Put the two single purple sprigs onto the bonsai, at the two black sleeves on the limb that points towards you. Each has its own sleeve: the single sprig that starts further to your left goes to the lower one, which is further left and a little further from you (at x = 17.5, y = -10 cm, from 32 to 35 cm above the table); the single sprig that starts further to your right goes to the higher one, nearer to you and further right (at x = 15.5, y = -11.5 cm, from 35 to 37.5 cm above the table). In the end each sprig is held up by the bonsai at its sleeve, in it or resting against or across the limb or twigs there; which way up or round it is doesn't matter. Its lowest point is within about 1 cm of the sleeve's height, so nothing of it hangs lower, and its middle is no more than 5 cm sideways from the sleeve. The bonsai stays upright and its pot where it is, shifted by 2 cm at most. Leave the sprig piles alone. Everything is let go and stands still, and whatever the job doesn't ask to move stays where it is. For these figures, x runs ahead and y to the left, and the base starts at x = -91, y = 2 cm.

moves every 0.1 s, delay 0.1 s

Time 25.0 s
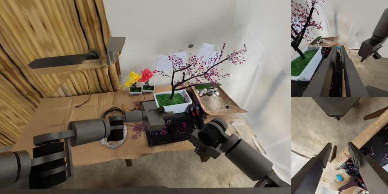C547 R573697325500600500425500566031e602629267 L536649358593527526527499404006e426602297 E500547

B518508498
B518508498
B518508497
B518508497
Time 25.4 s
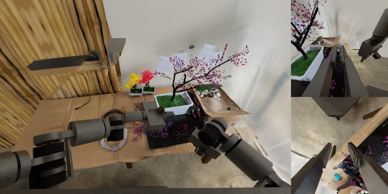C547 R573697322500600500425500566031e603629265 L537649355593527526527499404006e427602293 E500547

B518507498
B518507498
B518507498
B519508498
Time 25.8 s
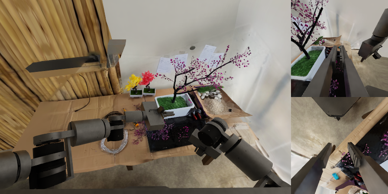C547 R570692328500600500425500566031e600624271 L533644361593527527528499404006e423597299 E500547

B519508498
B519508498
B518508498
B518508498
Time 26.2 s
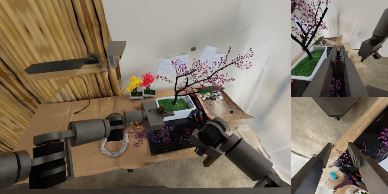C547 R569696325500600500425500566031e599628268 L533648358593527526527499404006e423600297 E500547

B518508498
B518508498
B518508497
B518508498
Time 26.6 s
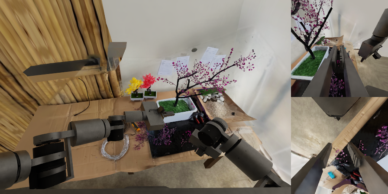C547 R573697325500600500425500566031e602629268 L536649358593527526527499404006e426602297 E500547

B518508498
B518507498
B518507498
B518507497
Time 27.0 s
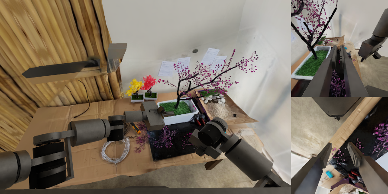C547 R569696325500600500426500567031e597628267 L532648359593527525526499403006e421601298 E500547

B519508498
B519508498
B519508498
B518508498
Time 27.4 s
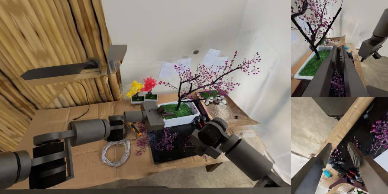C547 R572697325500600500425500566031e601628268 L535648358593527526527499404006e425601297 E500547

B518508498
B518508498
B518508498
B518508498
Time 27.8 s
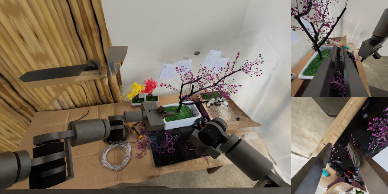C548 R571702324500600500425500566031e601633267 L534653358593527526528499404006e424606296 E500547

B518508497
B518508497
B518508498
B518507498
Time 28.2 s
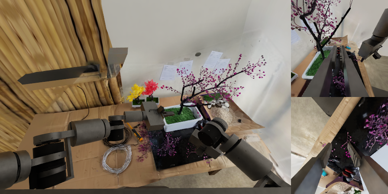C548 R566698323500600500424500565031e596629266 L529650356593527527528499404006e420602294 E500547

B518507498
B518507498
B519508498
B519508498
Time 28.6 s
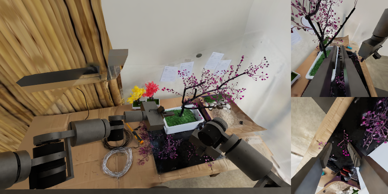C547 R572698324500600500425500567031e601629267 L536649358593527525527499404006e425602297 E500547

B519508498
B518508498
B518508498
B518508498
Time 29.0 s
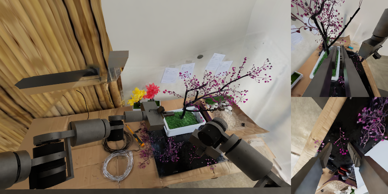C547 R572693327500600500424500566031e602625270 L535645360593527527528499404006e425598297 E500547

B518508498
B518508498
B514506498
B509504499
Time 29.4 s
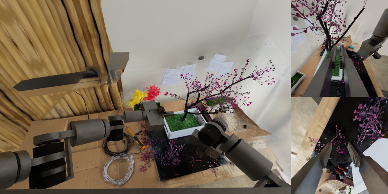C547 R572698325500600500425500567031e601629267 L536650358593527525527499404006e425602297 E500547

B505502499
hold
hold
hold
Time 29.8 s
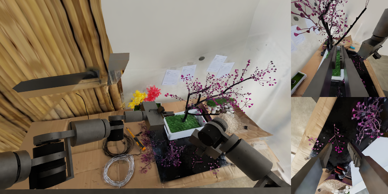C547 R570697325500600500425500566031e599628268 L534648358593527526527499404006e423601297 E500547

hold
R501506498
R502512496
R502509497
R501509498
R501512497
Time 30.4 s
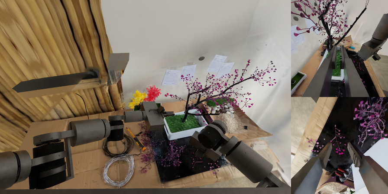C547 R570700324499600500425499567031e600629266 L534648358593527526527499404006e423601297 E500547

R502513496
R502513496
R502513496
R502511497
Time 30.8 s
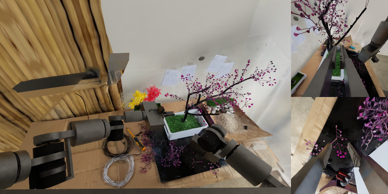C547 R571705322499600500426499567031e600629265 L534648358593527526527499404006e423601297 E500547

R501510498
R501510498e505500500
R501509499e505500501
R501509499
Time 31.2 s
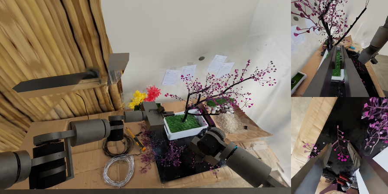C547 R572710321500600500425499566031e601630264 L534648358593527526527499404006e423601297 E500547

R500508499
R500507500
R500506499
R500505499
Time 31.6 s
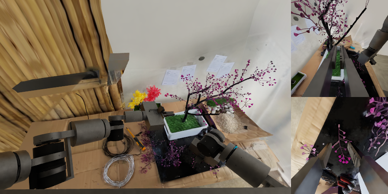C547 R572713321500600500426500567031e601630264 L534648358593527526527499404006e423601297 E500547

R501505500
R501505500
R500505499
R500504499
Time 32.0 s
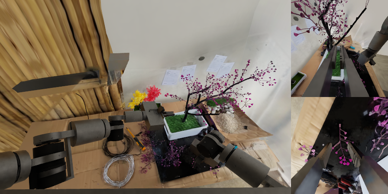C547 R573715321500600500426500567031e601630264 L534648358593527526527499404006e423601297 E500547

R500502500
R500502500
R500503500
R500503500
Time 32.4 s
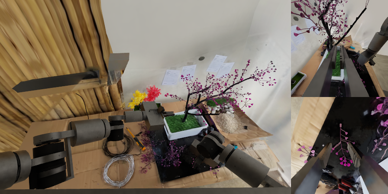C547 R573716320500600500426500567031e601630264 L534648358593527526527499404006e423601297 E500547

R499503500e505499503
R499503500e505499503
R501502501
R501503500
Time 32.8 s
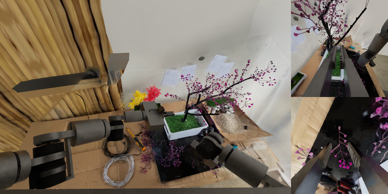C547 R572717320500600500425500566031e602629264 L534648358593527526527499404006e423601297 E500547

R500503500
R500503500
R500503500
R500502500
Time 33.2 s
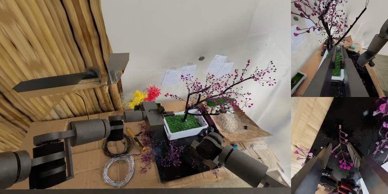C547 R573718320500600500426500567031e602629264 L534648358593527526527499404006e423601297 E500547

R499502500
R499502500
hold
hold
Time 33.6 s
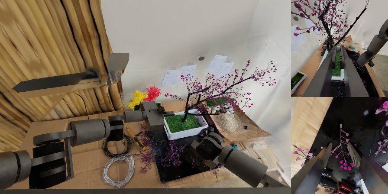C547 R573719320500600500426500567031e602629265 L534648358593527526527499404006e423601297 E500547

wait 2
R500502500
R500503500
hold
R499502500
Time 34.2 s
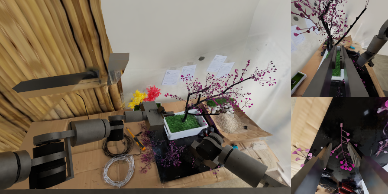C547 R573720320500600500426500567031e602629265 L534648358593527526527499404006e423601297 E500547

R499503500
R499503500
R499503499
R499502499
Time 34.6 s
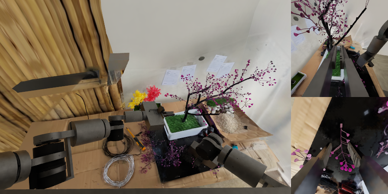C547 R573720320500600500426500567031e601629265 L534648358593527526527499404006e423601297 E500547

R499502500
R499503500500499501500
R499503500
R500503500
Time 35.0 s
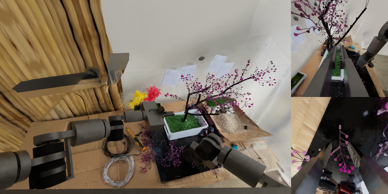C547 R572721320500600500425499566031e601629265 L534648358593527526527499404006e423601297 E500547

R500502500
R499502500
R499503500
R499503500
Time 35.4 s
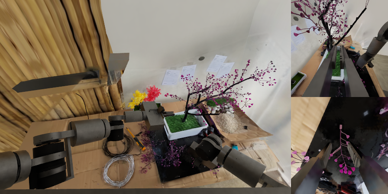C547 R573722320500600500425500566031e601629265 L534648358593527526527499404006e423601297 E500547

R500503499e504499503
R500502500e504499503
R501502500
R500503500
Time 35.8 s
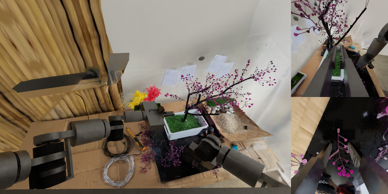C547 R571723320499600500425499566031e601629266 L534648358593527526527499404006e423601297 E500547

R500504500
R500503500
R500502500
R500502500
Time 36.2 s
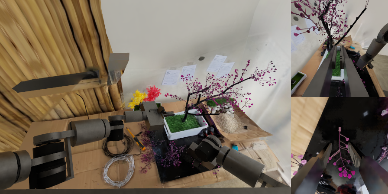C547 R572724320499600500425499566031e601629266 L534648358593527526527499404006e423601297 E500547

R500503500
R500503500
R500502500
R500502500
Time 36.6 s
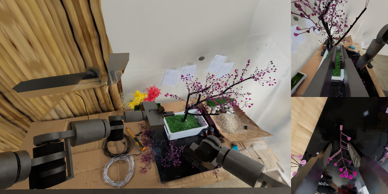C547 R572725320500600500425500566031e601629266 L534648358593527526527499404006e423601297 E500547

R500503500
R500503500
R500503500
R500503500
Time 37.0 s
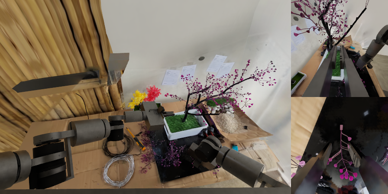C547 R573725320500600500425500566031e601629266 L534648358593527526527499404006e423601297 E500547

R499502500
R500502500e503498504
R500500500
R500500500
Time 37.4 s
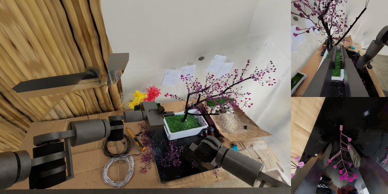C547 R572726320500600500425500566031e601628267 L534648358593527526527499404006e423601297 E500547

hold
hold
hold
R500501500500500500470
R500501500500500500470
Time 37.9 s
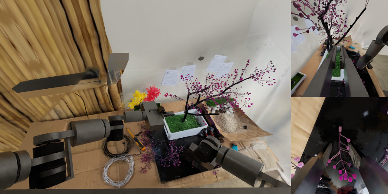C547 R572726320499600500425499566020e601628267 L534648358593527526527499404006e423601297 E500547

R500500500500500500491
hold
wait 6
R500496500
R500491500
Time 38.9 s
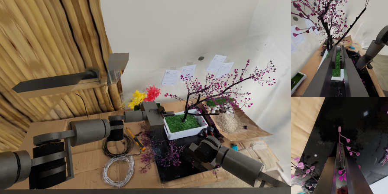C547 R571725320499600500425499566003e601628267 L534648358593527526527499404006e423601297 E500547

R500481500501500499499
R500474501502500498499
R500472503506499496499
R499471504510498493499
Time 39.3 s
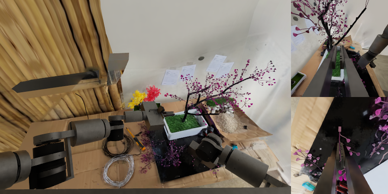C547 R570716320501600504425498566003e604629265 L534648358593527526527499404006e423601297 E500547

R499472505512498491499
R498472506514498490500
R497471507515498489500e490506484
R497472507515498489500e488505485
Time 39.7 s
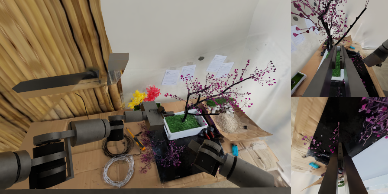C547 R571703323515596523423497564000e604631259 L534648358593527526527499404006e423601297 E500547

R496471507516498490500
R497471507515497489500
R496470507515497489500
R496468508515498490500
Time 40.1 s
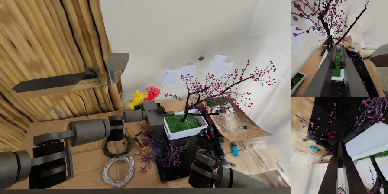C547 R570690326529584545420495560000e600632255 L534648358593527526527499404006e423601297 E500547

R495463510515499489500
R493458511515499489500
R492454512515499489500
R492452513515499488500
